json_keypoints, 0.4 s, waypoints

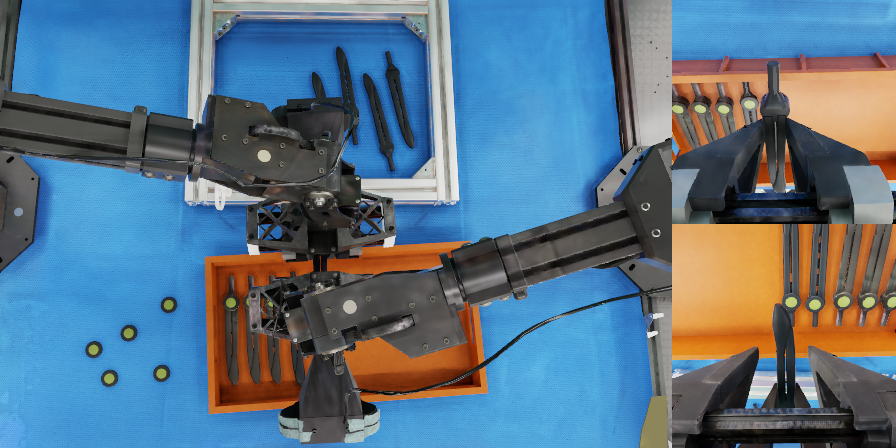R -117 0 107, 12 -1 -99, -5 100 -1, 38. L -58 5 106, -15 -2 -99, 7 -100 1, 12. Camera -162 16 787, 19 -4 -98, 1 -100 4
{"right": {"points": [-131.5, 0.9, 226.5, -115.7, -28.8, 107.8, -118.6, 28.8, 107.0]}, "left": {"points": [-40.1, 6.8, 224.9, -57.1, -11.3, 106.4, -59.4, 20.6, 106.1]}}

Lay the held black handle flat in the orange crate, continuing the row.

{"right": {"points": [-135.5, 2.1, 224.9, -120.0, -28.0, 106.2, -122.2, 29.6, 105.4]}, "left": {"points": [-40.1, 6.8, 224.9, -57.5, -5.3, 106.3, -58.9, 14.6, 106.2]}}
